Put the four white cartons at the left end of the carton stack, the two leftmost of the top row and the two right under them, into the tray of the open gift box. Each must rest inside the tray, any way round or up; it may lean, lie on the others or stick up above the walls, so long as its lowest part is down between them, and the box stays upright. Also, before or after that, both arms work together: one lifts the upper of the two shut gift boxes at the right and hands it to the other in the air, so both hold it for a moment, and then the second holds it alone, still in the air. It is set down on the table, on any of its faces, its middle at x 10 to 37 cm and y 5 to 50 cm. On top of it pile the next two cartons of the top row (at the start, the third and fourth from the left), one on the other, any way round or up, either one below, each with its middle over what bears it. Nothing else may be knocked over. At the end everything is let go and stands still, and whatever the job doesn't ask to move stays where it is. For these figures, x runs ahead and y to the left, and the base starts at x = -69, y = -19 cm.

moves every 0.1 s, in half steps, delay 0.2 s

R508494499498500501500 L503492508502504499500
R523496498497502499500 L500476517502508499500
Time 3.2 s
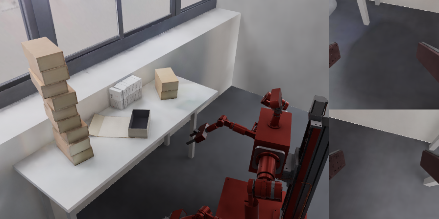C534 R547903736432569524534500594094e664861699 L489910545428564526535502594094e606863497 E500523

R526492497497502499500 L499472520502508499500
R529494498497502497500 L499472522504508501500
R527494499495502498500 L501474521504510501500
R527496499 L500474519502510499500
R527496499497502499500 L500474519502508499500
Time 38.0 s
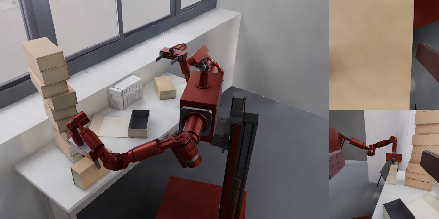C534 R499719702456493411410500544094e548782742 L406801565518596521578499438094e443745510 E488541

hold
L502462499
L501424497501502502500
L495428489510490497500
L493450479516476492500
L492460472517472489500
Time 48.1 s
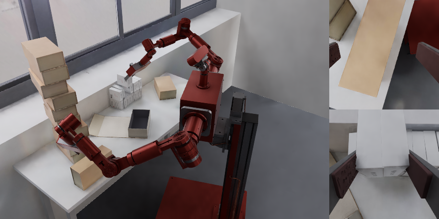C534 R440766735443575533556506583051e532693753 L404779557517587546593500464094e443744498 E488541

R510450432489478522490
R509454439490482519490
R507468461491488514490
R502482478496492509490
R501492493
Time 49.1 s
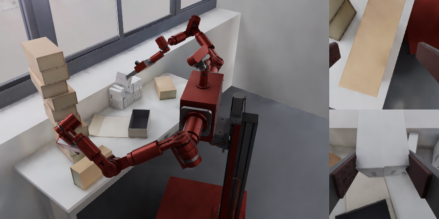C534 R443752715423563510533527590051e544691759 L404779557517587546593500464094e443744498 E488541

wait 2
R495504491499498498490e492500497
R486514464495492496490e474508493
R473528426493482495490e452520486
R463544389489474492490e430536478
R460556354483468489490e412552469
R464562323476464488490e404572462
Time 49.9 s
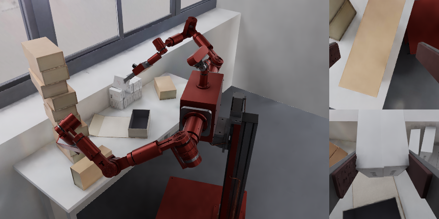C534 R438756705424565500526530592051e537695756 L404779558517587546593500464094e443744498 E488541

R471564296469462489490e400594450
R481560280462462488490e406612441
R490552273453464488490e416630429
R499538275446470487490e434642420
R503522289443478486490e451650410
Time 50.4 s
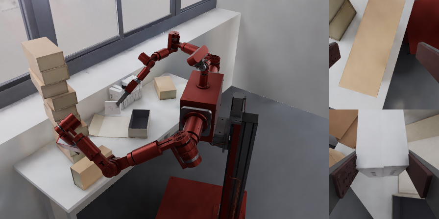C534 R430771654437566459499553585051e514717744 L404779558517587546593500464094e443744498 E488541

R504508311442486487490e473650404
R497502342442494487490e494642402
R492500371445502486490e510628402
R487500401451508483490e522610408
R483504428458510484490e529592417
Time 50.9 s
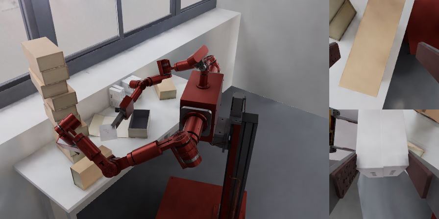C534 R429775606451540423496588547051e505754721 L404779557517587546593500465094e443744498 E488541

R483508450466510486490e529570431
R486508469475510491490e525548449
R493506481486506494490e516526469
R498502492494502497490e505508488
hold
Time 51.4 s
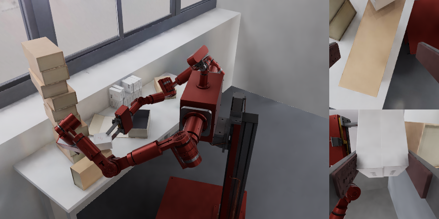C534 R425778591447521417510598518051e511774703 L404779557517587546593500465094e443744498 E488541

hold
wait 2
R498510496e502504495
R499530489e510514481
R500534487e511516478
R503520492e507508487
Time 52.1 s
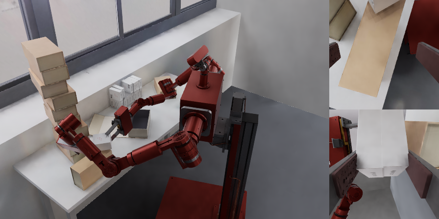C534 R424779590447519417510598516051e511776701 L404779557517587546593500465094e443744498 E488541

hold
hold
hold
hold
R498508496501500502526
R496516493503500501526
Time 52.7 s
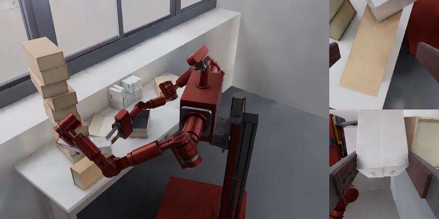C534 R424782589447519417510598516051e513778699 L404779557517587546593500465094e443744498 E488541

R500510496502500499538
R501500497500500500520
R500500500500500500506
hold
hold
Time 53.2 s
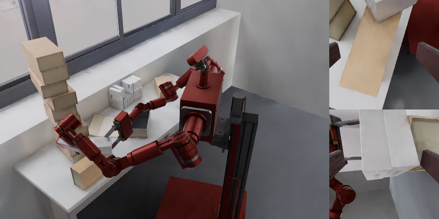C534 R424784588447520418511598517094e514779699 L404779557517587546593500465094e443744498 E488541

hold
R516500526
R533500551
R526504545
R525484544
R530460550
R529458552
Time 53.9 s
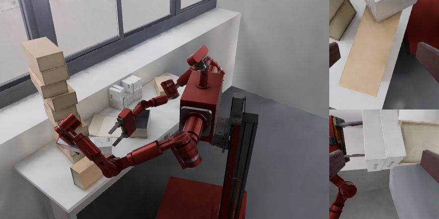C534 R429783595447520417511598516094e516779708 L404779557517587546594500465094e444744498 E488541

R527462547
R517478532
R509488518
R505494509
hold
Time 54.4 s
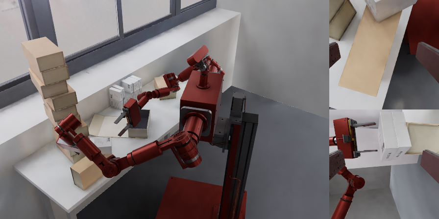C534 R436775606447519417510598516094e518775721 L404779557517587546594500465094e444744498 E488541

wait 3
R498498501501500502500e499500498
R496498505508498507500e498500496
R489500513518498513500e497498495
R480500522526500520500e495498494
R470502533535500525500e493498490
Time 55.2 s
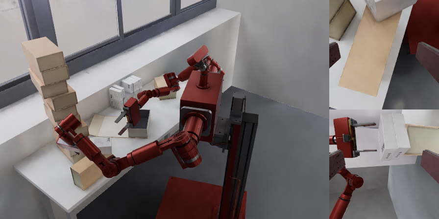C534 R435775607447521418507598521094e518775721 L404779557517587546594500465094e444744498 E488541

R459504551542502525500e492496488
R446506570547508525500e490496489
R435506592552512527500e489496488
R428504618557516523500e489494488
R428502643558522517500e486494487
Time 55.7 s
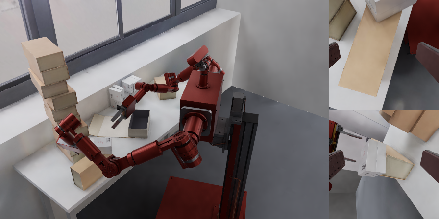C534 R423777624436539434486579560094e515774718 L404779557517587546594500465094e444744498 E488541

R433498667557528511500e488494486
R447494685555534503500e488492486
R463492699550538497500e486492487
R486492703545540490500e489494488
R512494698537542485500e490492489
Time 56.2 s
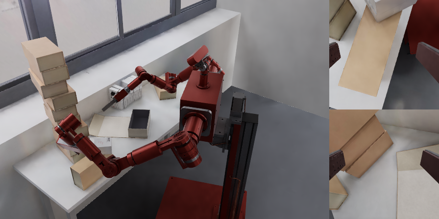C534 R408777664422557474500541591094e512773715 L404779557517587546594500465094e444744498 E488541

R535494685528542481500e490492489
R550500666522540477500e491492491
R561502640516536478500e491494491
R562504612510532479500e495496494
R557506583504526482500e495496494
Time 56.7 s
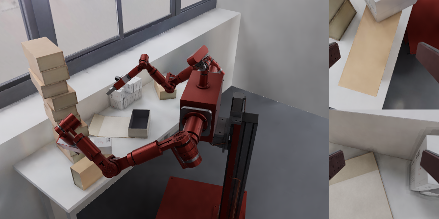C534 R417776716434571524541507591094e510771713 L404779557517587546594500465094e444744498 E488541

R545506558503518487500e496498497
R527504531501510493500e499500498
R512502510e499498498
hold
hold
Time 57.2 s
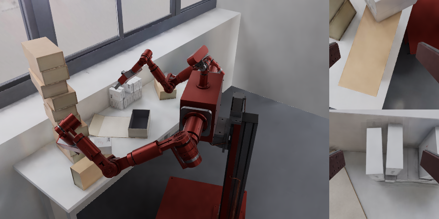C534 R426777729445576535554501584094e509770712 L404779557517587546594500465094e444744498 E488541

hold
hold
R488524508500500500485
R476550519502500499485
R485540515502500499493
R496540505
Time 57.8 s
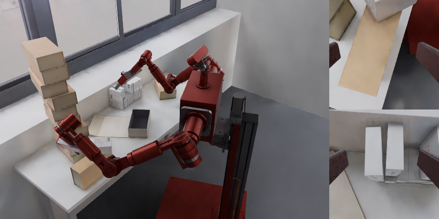C534 R424780730445576535554500584084e509772711 L404779557517587546594500465094e444744498 E488541

R500554500
R502544499
R500522500
R500508500499500498460
R501502502500500500460
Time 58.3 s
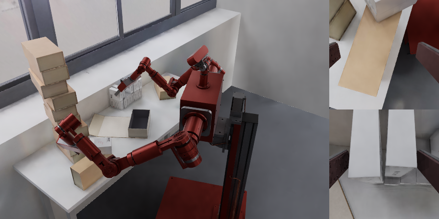C534 R423791731446576535554500584080e514777711 L404779557517587546594500465094e444744498 E488541

R500500500500500500460
R500500500500500500460
R500498500500500500460
R500498500500500500460
hold
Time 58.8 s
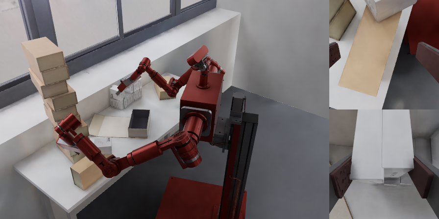C534 R423792732446577535554500584052e514777711 L404779557517587546594500465094e444744498 E488541

R502498499
R504484498
R504472498
R522446486
R540424473
R527448479500486500490
R510478488500472500490
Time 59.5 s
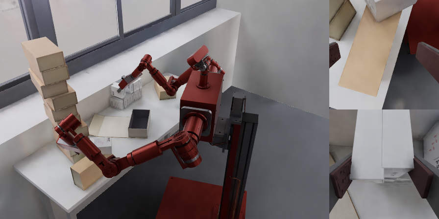C534 R429782729447577535555500584052e513775712 L404779557517587546594500465094e444744498 E488541

R507492492498468501490
R507490492498466501490
R508490494500466500490e519498546
R508492494501466502490e519496546
R508492494501466502490
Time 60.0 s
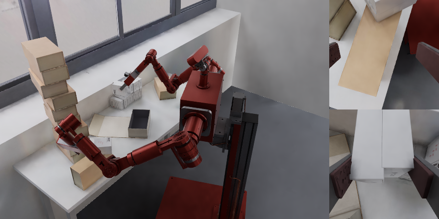C534 R430779726439577519530500595052e514774718 L404779557517587547594500465094e444744498 E488541

R506490495500468500490
R506490495500468500490
R508490494500466500490
R509490491500466500490
R507490492500468500490
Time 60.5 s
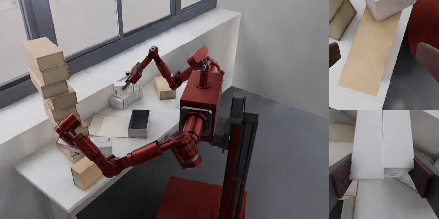C534 R432776723436577500499500600052e518773727 L404779557517587547594500465094e444744498 E488541

R508490494500468500490
R508490494500466500490
R504494495498480501490
R502496499
hold
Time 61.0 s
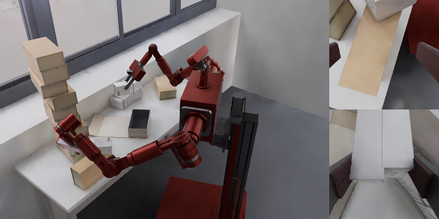C534 R434775721439577481469500595052e519770733 L404779557517587547594500465094e444744498 E488541

hold
hold
R501502484502492499490e497496499
R506510441505468497490e496492500
R516520391507440496490e495488503
R535528358507420496490e494484505
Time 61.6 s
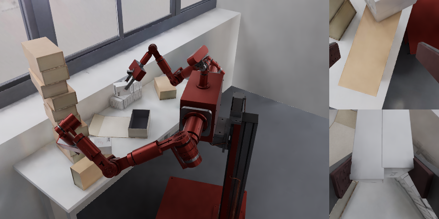C534 R435775718441577477463499593052e519769734 L404779557517587546594500465094e444744498 E488541

R558534346505408497490e494484505
R577536352501406497490e494482505
R587532372495414496490e495480507
R584524401491428496490e495482507
R568514431490446498490e496486506
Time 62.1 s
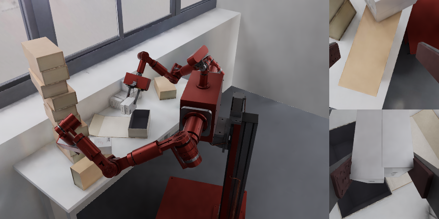C534 R449784681474580445408498540052e518766735 L404779557517587546594500465094e444744498 E488541

R543506462493468499490e497490504
R518502486497488499490e498496501
hold
hold
hold
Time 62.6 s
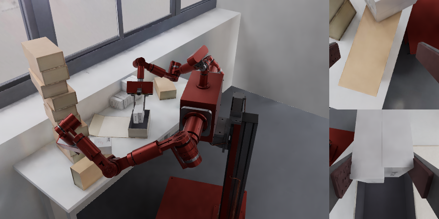C534 R461787669496577436400500506052e518764736 L404779557517587546594500465094e444744498 E488541

hold
R494540492e508518494
R491622478e530556480
R499644476e537566476
R505576488e520534487
R501514497
hold
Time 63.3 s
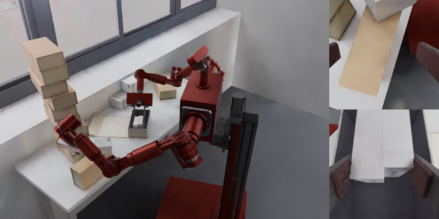C534 R460807666497577436400501506052e522772733 L404779557517587546594500465094e444744498 E488541

hold
hold
R500500500500500500522
R500500500500500500522
R500498500500500500516
hold
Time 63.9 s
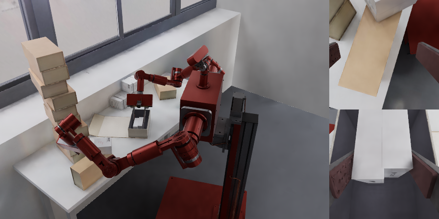C534 R460808666496577436400501507065e522773733 L404779557517587546594500465094e444744498 E488541

hold
hold
R501470502
R500438504
R499422507500500500507
R500418509500500500507
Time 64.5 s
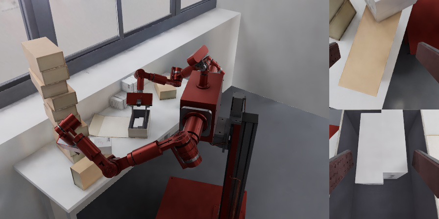C534 R460804666496577436400500506073e521771733 L404779557517587546594500465094e444744498 E488541

R499424507
R499430507
R500454504
R499474503
R501490502
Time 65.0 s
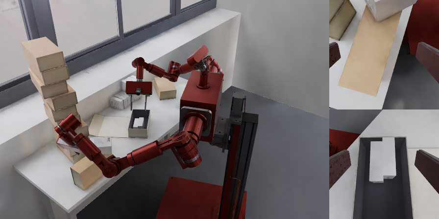C534 R460784668496576436400500507080e516763735 L404779557517587546594500465094e444744498 E488541

hold
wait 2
R498500501502502499500e500500500
R490506503504508498500e500502496
R480514506506514499500e500508491
R472522507508522498500e498512488
